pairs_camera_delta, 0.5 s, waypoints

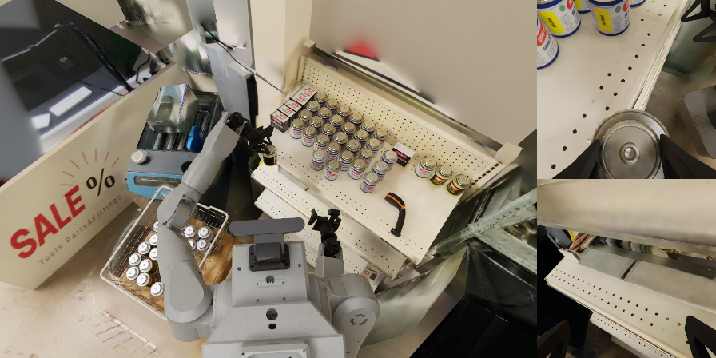R 251 157 1388, -1 -61 79, 96 23 19, 89. L 3 -136 1332, 69 47 56, -21 86 -46, 45. Camera 1197, -2 -50 -87

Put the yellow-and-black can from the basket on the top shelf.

L: position x=+50 y=-44 z=+7 rotation rx=+0.4 ry=+1.2 rz=+2.6 grip=-45
